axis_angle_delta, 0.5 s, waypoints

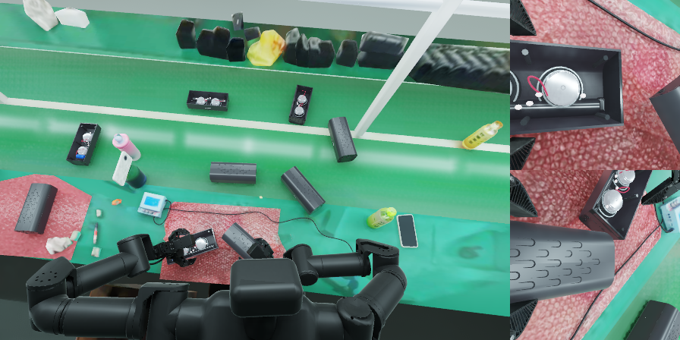R 232 52 81, 43 54 -73, 79 -62 0, 92. L 235 297 37, 23 -37 -90, -93 -37 -8, 108. Camera 79 12 1280, 39 2 -92, 5 -100 0

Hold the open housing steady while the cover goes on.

right position: 0.6 12.0 2.7; rotation: 0.02 -0.04 1.00 29.3; gripper: 7.3
left position: -3.5 7.8 -1.2; rotation: -0.98 -0.22 -0.03 27.8
